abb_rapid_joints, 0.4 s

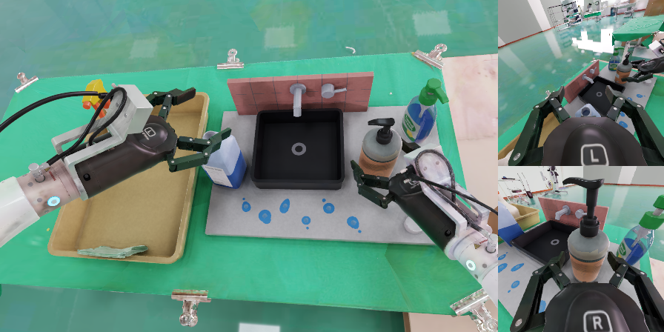R joints 27 -68 -33 51 -3 -28 -68, 486 -94 76, 81 46 -35, 49 -87 -1, 96. L joints -34 28 48 -78 -1 32 54, 467 184 243, 70 -61 -36, -70 -69 -18, 93. Camera 142 -2 700, 43 22 -88, 11 -98 -19
T_ROB_R: MoveAbsJ [27.1,-67.6,-33.4,50.8,-3.2,-28.0,-67.9], vmax, fine, tool0;
T_ROB_R: g_MoveTo 95.6;
T_ROB_L: MoveAbsJ [-34.3,28.2,48.4,-77.5,-1.2,32.0,54.2], vmax, fine, tool0;
T_ROB_L: g_MoveTo 92.9;

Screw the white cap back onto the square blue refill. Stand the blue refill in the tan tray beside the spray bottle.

T_ROB_R: MoveAbsJ [24.9,-66.2,-32.6,54.6,-3.3,-26.8,-67.6], vmax, fine, tool0;
T_ROB_R: g_MoveTo 96.2;
T_ROB_L: MoveAbsJ [-28.0,29.8,43.9,-79.6,-4.6,29.7,58.8], vmax, fine, tool0;
T_ROB_L: g_MoveTo 93.8;
